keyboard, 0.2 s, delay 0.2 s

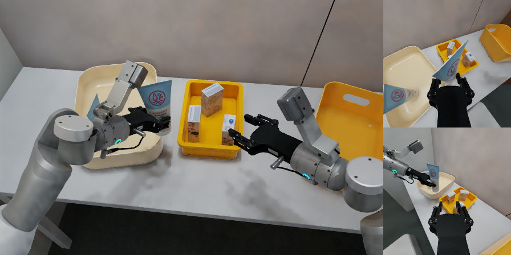R 102 520 394, -66 30 69, 71 -6 70, 45. L -90 571 467, 45 57 69, 84 -2 -54, 47. Camera 761, -1 80 60, 100 1 0

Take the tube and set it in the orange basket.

R> a7 r22 s3 k3 q5 l2 L> d25 r3 s15 e10 x25
